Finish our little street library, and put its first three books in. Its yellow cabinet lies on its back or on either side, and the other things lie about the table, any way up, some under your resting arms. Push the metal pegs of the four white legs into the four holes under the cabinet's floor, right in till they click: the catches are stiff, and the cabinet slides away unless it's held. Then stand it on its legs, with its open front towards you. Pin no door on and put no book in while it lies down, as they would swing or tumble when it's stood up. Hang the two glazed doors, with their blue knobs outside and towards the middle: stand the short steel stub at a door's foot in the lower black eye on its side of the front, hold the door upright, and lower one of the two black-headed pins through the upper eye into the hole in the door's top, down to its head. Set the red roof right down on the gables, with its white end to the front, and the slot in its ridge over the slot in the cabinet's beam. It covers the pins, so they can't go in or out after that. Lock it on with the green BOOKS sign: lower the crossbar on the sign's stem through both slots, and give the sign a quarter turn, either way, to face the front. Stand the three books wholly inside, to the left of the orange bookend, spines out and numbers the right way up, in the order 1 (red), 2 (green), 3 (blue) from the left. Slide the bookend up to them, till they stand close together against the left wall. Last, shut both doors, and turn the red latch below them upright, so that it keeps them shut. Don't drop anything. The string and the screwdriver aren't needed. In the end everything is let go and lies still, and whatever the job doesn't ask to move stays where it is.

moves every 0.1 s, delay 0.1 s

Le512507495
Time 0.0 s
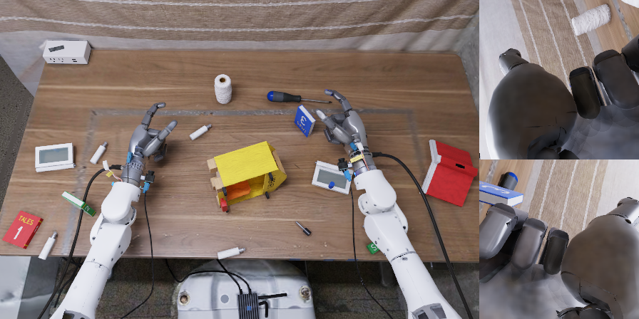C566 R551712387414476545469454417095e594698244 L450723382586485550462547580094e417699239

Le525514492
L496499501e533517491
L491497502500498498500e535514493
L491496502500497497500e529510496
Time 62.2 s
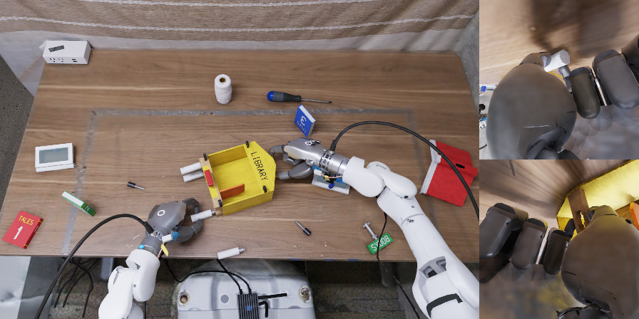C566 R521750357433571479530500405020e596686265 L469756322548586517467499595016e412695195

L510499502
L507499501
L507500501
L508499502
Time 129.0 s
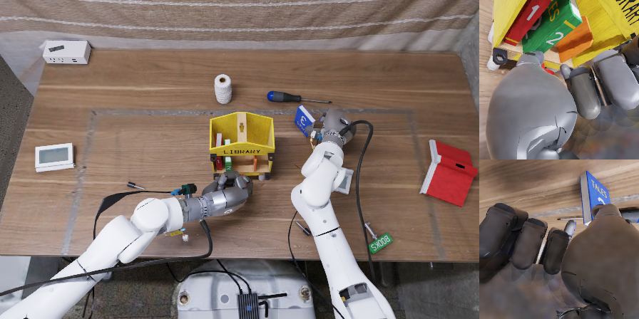C566 R554739389474587542417501445032e560702254 L495731344518534592598496482031e397684238

L501501508
L501501507
L501500508
L501501507
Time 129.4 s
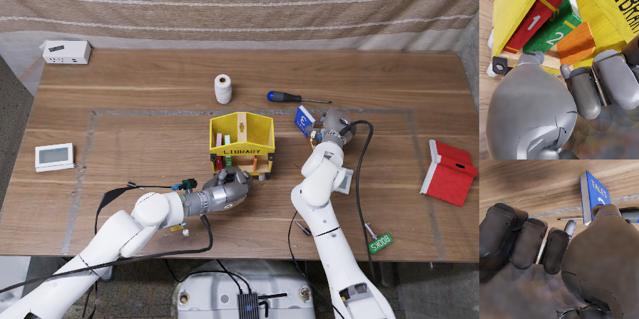C566 R554739389474587542417501445032e560702254 L495731347518534592598496482031e398684240

L500500504
hold
hold
hold
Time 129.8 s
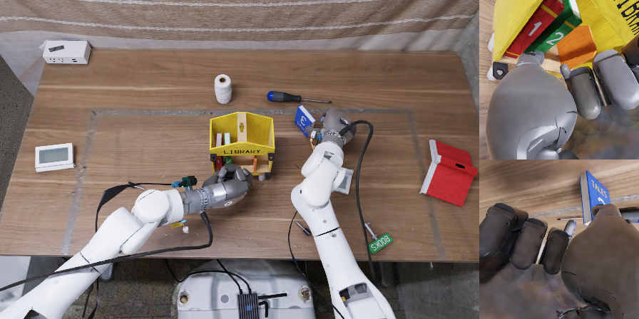C566 R554739389474587542417501445032e560702254 L495731348518534592598497482031e398684241

R498509502
R495515504
R494518504
R497511503
R498508503
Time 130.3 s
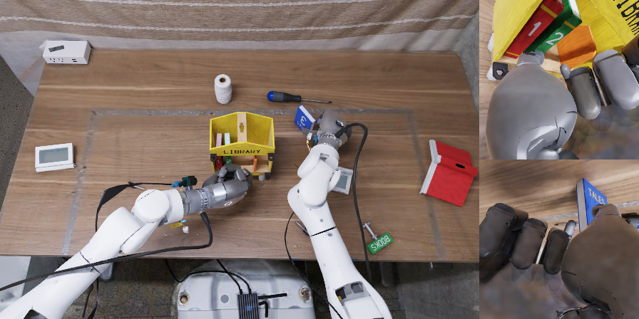C566 R552745390474587542417501445032e558702255 L495731348518534592598497482031e398684241

R498507504
R497507504
R498507504
R498505503
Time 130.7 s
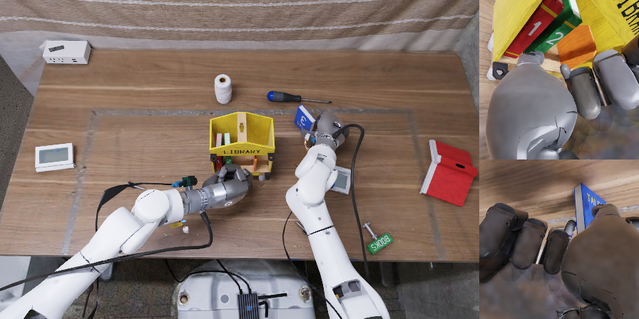C566 R551747391474587542416501445032e557702256 L495731348518534592598497482031e398684241

R498505503
R498506503
R499504502
hold
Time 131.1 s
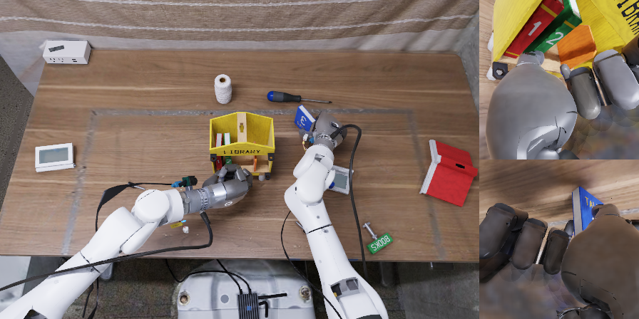C566 R550750392474587542416501445032e556701257 L495731348518534592598497482031e398684241

hold
hold
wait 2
R500500501500500500467
R500500501499500500467
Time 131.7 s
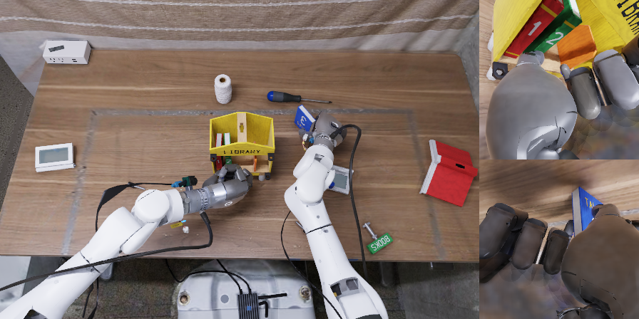C566 R550750392474587542417501445014e556701257 L495731348518534592598497482031e398684241

R500500500499500501489
R500500500500500500489
R500500500500500500489
hold
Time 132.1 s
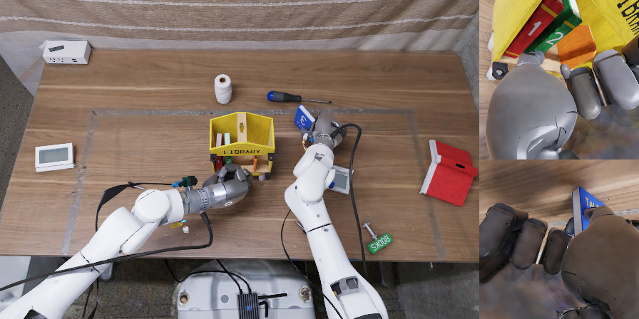C566 R550749392473587541417501445014e556701257 L495731348518534592598497482031e398684241

hold
hold
hold
R501487498502499500490 L501500486
R503475497504497500490 L501499473499500499500
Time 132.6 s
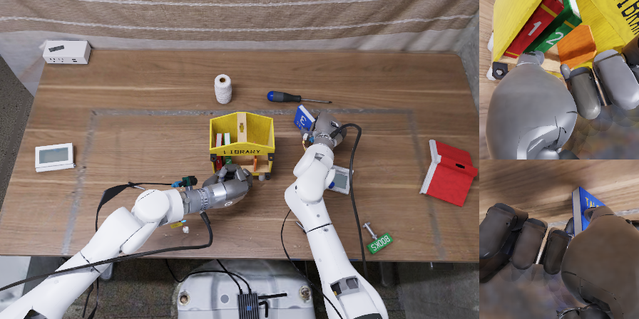C566 R550748392473587541417500444014e557702255 L495731347518534592598497483031e397684240

R506471495509495501490 L502497469495500497500
R507475493511493501490 L501493475492499496500
R512483487514492501490 L502486486489497495500
R515485486516491501490 L503483493486496494500
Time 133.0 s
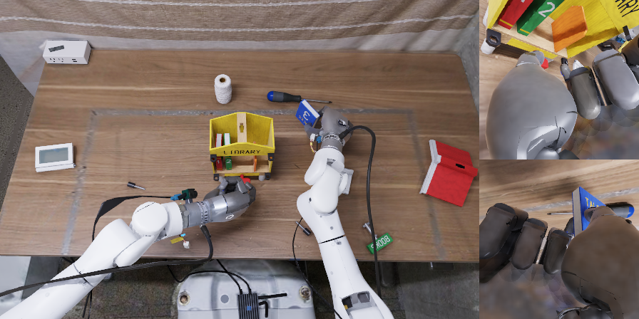C566 R552737391466579551423508437014e564705247 L497730336519545588598488485031e395683237

R517488483516491501490 L504479499485496492500
R518488484516491501490 L504476503485496492500
R517487485516490501490 L503477504485495492500
R518488485516490501490 L503477505485495492500
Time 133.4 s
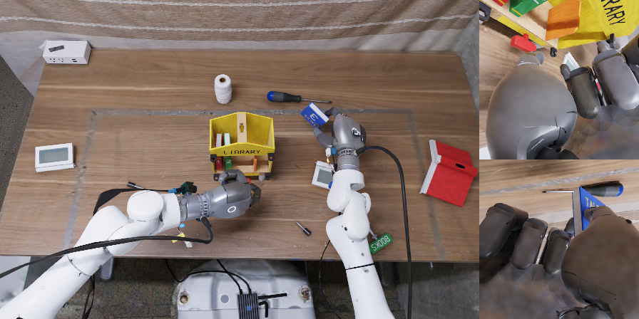C566 R556730385455564563432522430014e574707234 L500722333521562575596473495031e396683240

R518489485516490500490 L503478504485495492500
R518490486516490500490 L503478505485495492500
R517490487515490501490 L503479504484495492500
R517490487515490501490 L503479504484495492500
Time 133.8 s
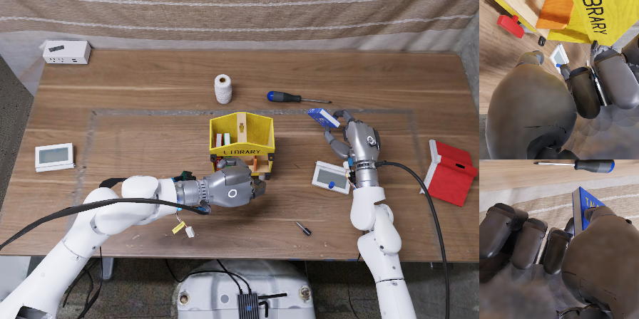C566 R561724380444547568443537427014e584705231 L503714332527576560592461509031e399684245

R516488488515489501490e529486517 L503479505484495492500
R516487490515489501490e527484527 L503480504484495491500
R514487490515489500490 L502481504484495492500
R510487490515488500490 L502483503484496492500
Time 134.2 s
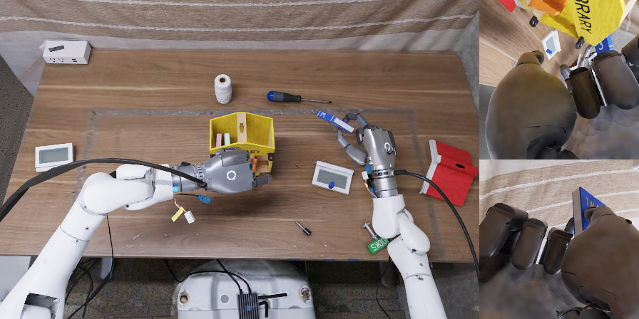C566 R566718375432530567453553429014e593699239 L506706332535584542584452525031e403685250

R504482488513489501490 L503482503484496492500
R499476488511490501490 L504483502483495492500
R489474485508491501490 L504486502485495493500
R484474485505492501490 L503489502487496494500
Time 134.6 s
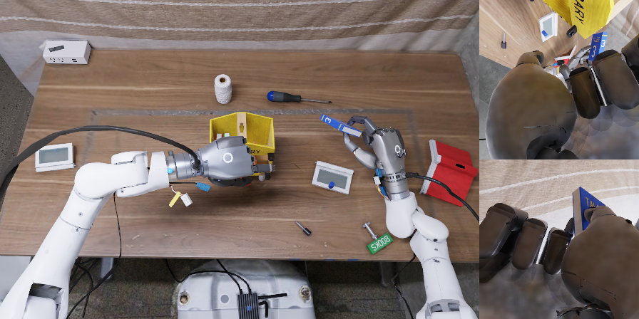C566 R566710369423519561462563432014e597695248 L508698331545586524576449541031e404684253

R481475483504493501490 L503491501489497495500
R482475483504494501490e497507482 L503492501490497496500
R481474482503495501490e496508480 L503491500489497495500
R481471482503495502490 L503490500489497495500
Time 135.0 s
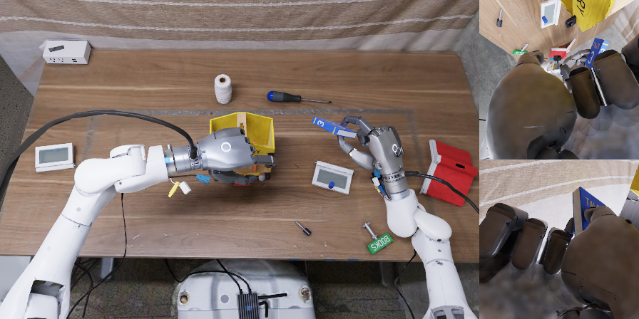C566 R558701363417516554468566432014e598695243 L509694331552585512570450551031e405684254

R488479487503497501490 L501495500493498497500
R486482487502496500490 L502495500493498497500
R482479484502496501490 L503492499490498496500
R478474481503495501490 L503491499488497495500
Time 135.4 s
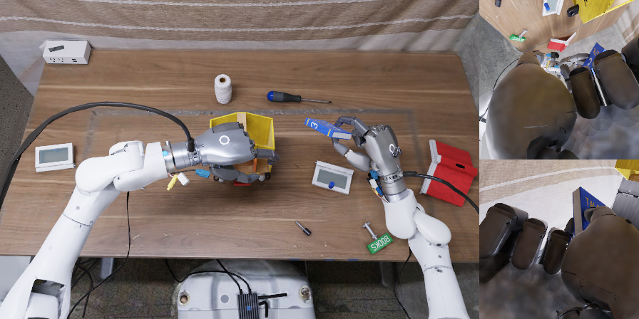C566 R552692357414513549472568432014e598697237 L510690331557582503565453559031e405684254

R487484487502497501490 L502495500493498497500
R486490485499498503490 L503494499491498496500
R480492479497499506490 L505489497487497494500
R480494480498498505490 L504492499490498495500
